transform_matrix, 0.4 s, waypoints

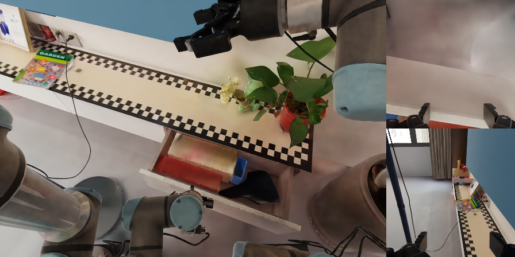R 414 6 795, 33 84 -44, 93 -37 -1, 87. L 232 -10 240, 31 -5 -95, 15 99 0, 76. Camera 66 -3 1018, 52 -1 -85, 0 -100 1
right matrix: 0.177 0.927 0.331 0.414 0.402 -0.375 0.835 0.006 0.899 -0.014 -0.439 0.795; gripper: 0.087
left matrix: -0.939 0.148 0.309 0.232 0.140 0.989 -0.050 -0.010 -0.313 -0.004 -0.950 0.240; gripper: 0.076

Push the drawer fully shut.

right matrix: 0.178 0.927 0.330 0.414 0.396 -0.374 0.838 0.006 0.901 -0.019 -0.434 0.795; gripper: 0.088
left matrix: -0.886 0.304 0.350 0.226 0.283 0.953 -0.112 -0.012 -0.367 0.000 -0.930 0.212; gripper: 0.077
